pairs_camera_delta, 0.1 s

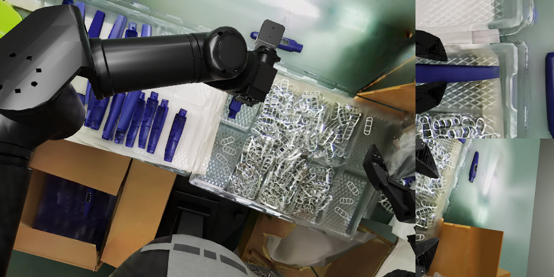R 400 7 480, 2 -85 52, 100 1 -2, 92. L 92 -132 662, 1 -8 100, 93 37 2, 32. Camera 700, 0 8 -100

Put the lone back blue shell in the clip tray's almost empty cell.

L: position x=-1 y=+1 z=+3 rotation rx=+0.0 ry=-0.2 rz=+0.1 grip=-16
